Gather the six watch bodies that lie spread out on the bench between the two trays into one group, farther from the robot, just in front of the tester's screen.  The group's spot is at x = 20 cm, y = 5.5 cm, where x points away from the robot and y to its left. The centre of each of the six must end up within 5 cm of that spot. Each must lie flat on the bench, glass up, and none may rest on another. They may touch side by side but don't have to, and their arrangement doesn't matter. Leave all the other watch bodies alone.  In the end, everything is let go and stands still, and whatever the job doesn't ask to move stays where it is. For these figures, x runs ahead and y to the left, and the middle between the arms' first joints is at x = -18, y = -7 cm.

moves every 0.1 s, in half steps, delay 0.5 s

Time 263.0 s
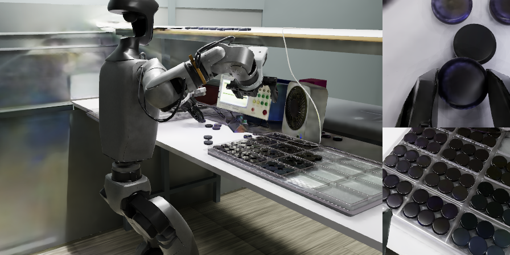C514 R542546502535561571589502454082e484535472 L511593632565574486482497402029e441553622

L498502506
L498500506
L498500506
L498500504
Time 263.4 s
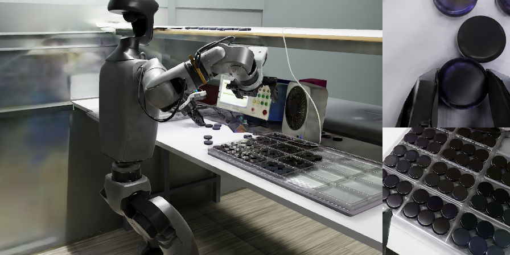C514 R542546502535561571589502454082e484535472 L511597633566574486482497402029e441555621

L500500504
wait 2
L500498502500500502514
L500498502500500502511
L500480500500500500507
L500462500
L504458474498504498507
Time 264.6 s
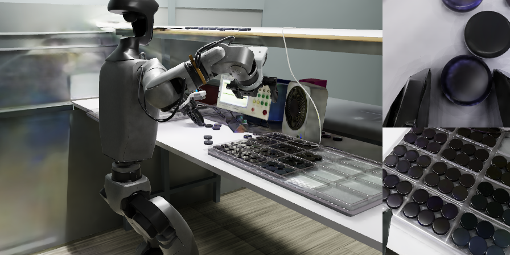C514 R542546502535561571589502454082e484535472 L511596634564576488483499402038e441554621

L512492361496520500500
L508500364498520500500
L505506374500518500500
L503512400500514500500
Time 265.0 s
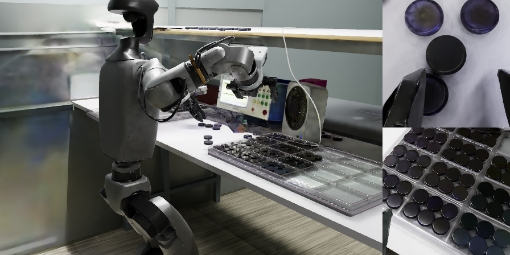C514 R542546502535561571589502454082e484535472 L512590625564575485478499403045e441554621

L502516420500512502500
L499512458500506502500
L496510478
L495506490
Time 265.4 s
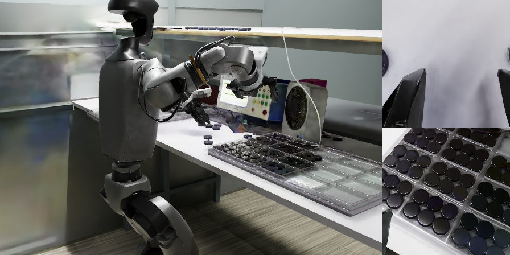C514 R542546502535561571589502454082e484535472 L515589601562575477466499406045e446559618

L495504490
L495504490
L497502490
L498502494
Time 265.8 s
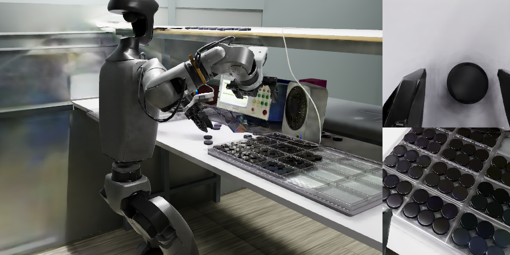C514 R542546502535561571589502454082e484535472 L516591589561575474461499408045e451564614

L498502494
hold
hold
hold
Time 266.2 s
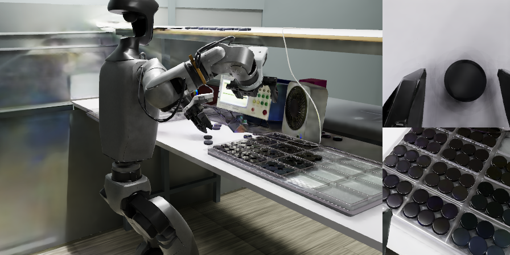C514 R542546502535561571589502454082e484535472 L515591589561575473461499408045e451564614

hold
L500514498
L500528496
L502532500
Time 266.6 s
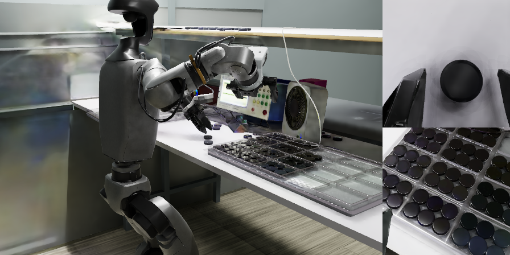C514 R542546502535561571589502454082e484535472 L515591588560575473460499408045e451565614

L504528506
L503520508
L503514508
L501508508502500498473
L499506508502498500473
L496504504502498502485
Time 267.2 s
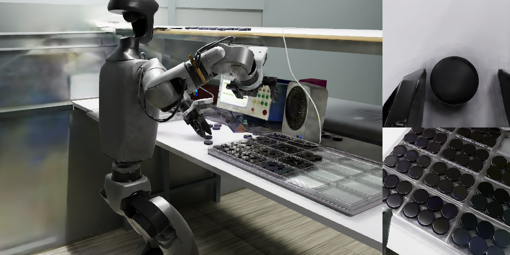C514 R542546502535561571589502454082e484535472 L515596587560575472460497408045e450566613

L496502504502498504491
L496482504500500504491
L496462504500500502491
L501452534500492500490
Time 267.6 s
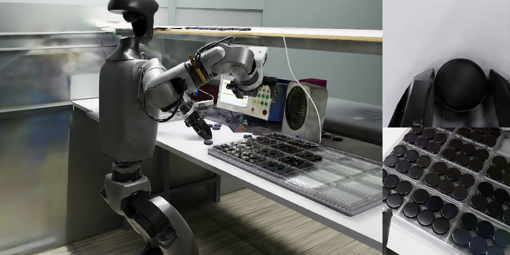C514 R542546502535561571589502454082e484535472 L516597587561574472460499408031e449566613

L505452567500484498490
L506470611500474498490e473452536
L508484635500468498490e467452534
L511502623500472496490
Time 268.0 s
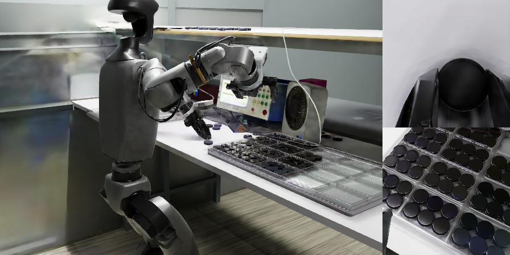C514 R542546502535561571589502454082e484535472 L515596587560575472460498409028e449565614

L512518603498476496490
L509524569502484496490
L505526538502492498490
L501522516
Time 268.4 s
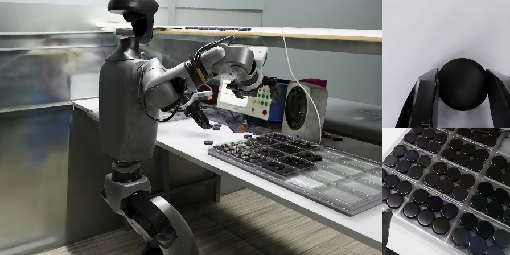C514 R542546502535561571589502454082e484535472 L515590601562576479469498405028e448561617

L503518510
L503510508
L503502508
L499500508
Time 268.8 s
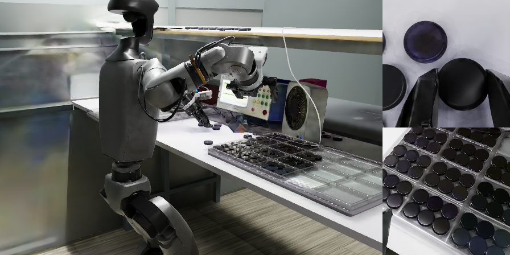C514 R542546502535561571589502454082e484535472 L516594615564575486482497402028e444557620

L499500508
L499500508
L499500508
L499500508
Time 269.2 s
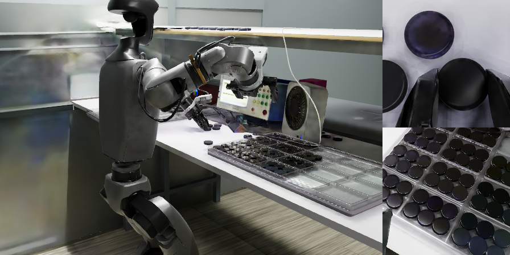C514 R542546502535561571589502454082e484535472 L516597616565575486481497402028e444559619

L500500506
L500500506
hold
hold
hold
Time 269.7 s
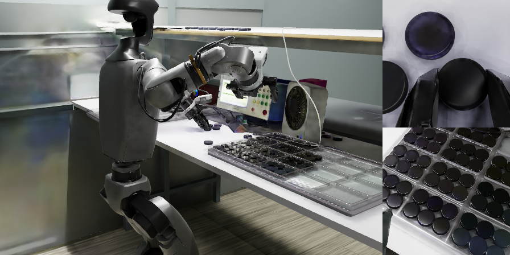C514 R542546502535561571589502454082e484535472 L516597616565575486481497402028e444559619

hold
L498498502502498500514
L498498502502500500512
L500480500500500500508
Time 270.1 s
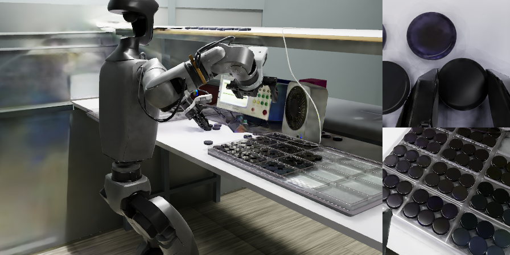C514 R542546502535561571589502454082e484535472 L516597616565575486481497402028e444559619

L500462496
L502458470498506498506
L506460444498510496506
L505470410498516496500
L504472386498520496500
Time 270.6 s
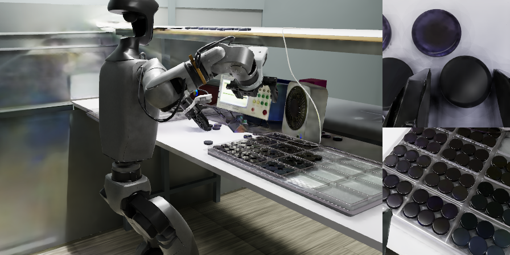C514 R542546502535561571589502454082e484535472 L516597617564575488483499402038e444558619

L500480370498524496500
L494490361498524498500
L494498367500524498500
L494502371500522500500
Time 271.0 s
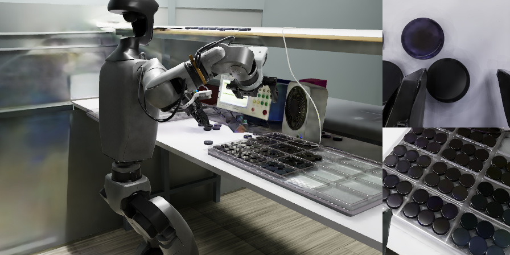C514 R542546502535561571589502454082e484535472 L515592613563576486480499402044e445558619

L493510401502518500500e533520466
L492516417500516500500e517506483
L494514451500510500500
L497504462494508500500
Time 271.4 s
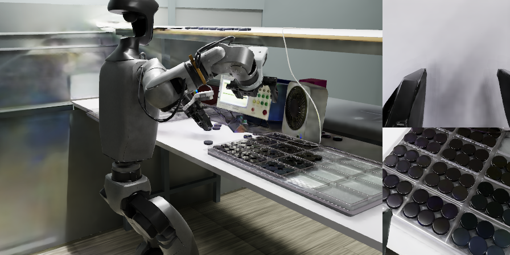C514 R542546502535561571589502454082e484535472 L516590590562575477468498405044e451564614

L498498478496506500500
L499498484
L499498486
L499496486
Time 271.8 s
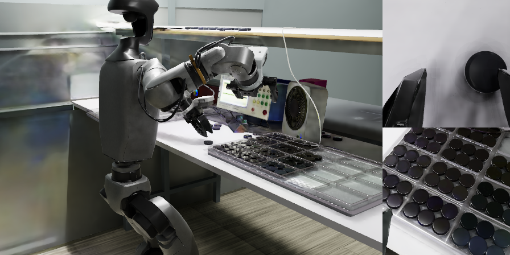C514 R542546502535561571589502454082e484535472 L515592576560576474460501408044e457569608

L501496488
L501496490
L500498496
hold
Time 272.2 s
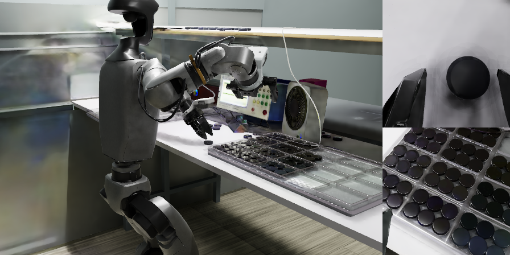C514 R542546502535561571589502454082e484535472 L515592573559576473458500409044e458569607

hold
hold
hold
L500512500
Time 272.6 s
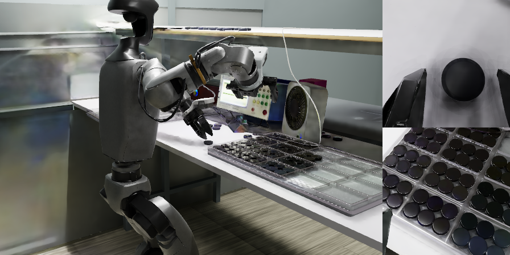C514 R542546502535561571589502454082e484535472 L515592572559575472457499410044e458569607

L500526498
L500530498
L500532502
L500522502e489494513
L500516502e493492514
L500510500500498502474
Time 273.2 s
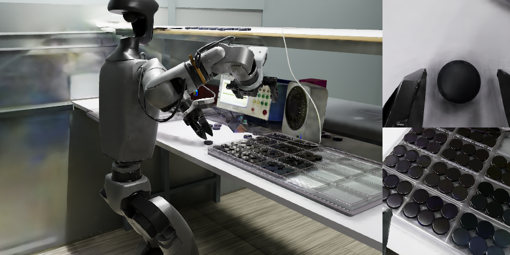C514 R542546502535561571589502454082e484535472 L515593571559575470456499410044e458569607

L498506498498498502474
L496504502498500502485
L496502500500500502490
L496482502500500502490
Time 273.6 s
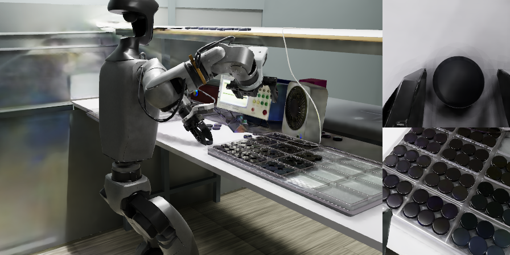C514 R542546502535561571589502454082e484535472 L515597571560575471457500410044e456569608

L496462502500500502490
L496458522498498502490
L495466540498494502490e490466533
L491478572500488500490e466458548
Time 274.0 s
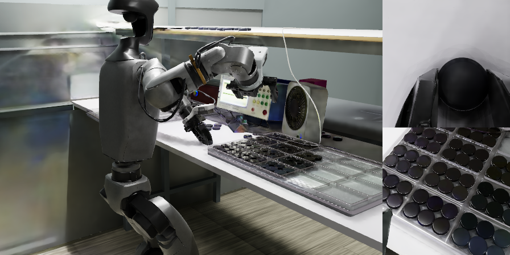C514 R542546502535561571589502454082e484535472 L515597571561574471457500410029e456568609

L490480585498486500490
L487486599496486500490
L493484616496482496490
L493490628498478496490
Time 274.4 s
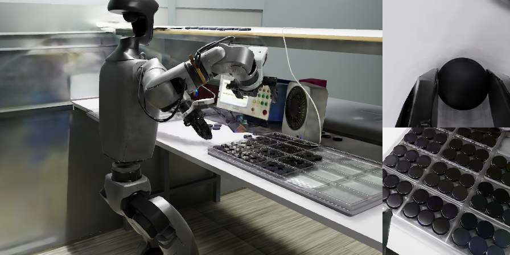C514 R542546502535561571589502454082e484535472 L515592573560575471457499410029e456566610

L493494628498478496490
L495500622500480496490
L495506618500482496490
L495512598502486498490
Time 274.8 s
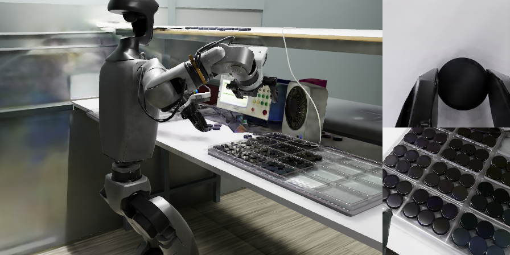C514 R542546502535561571589502454082e484535472 L512590589560576476465498407029e449559618

L492518582502486500490
L494522550502490498490
L496526530502494498490
L499524518
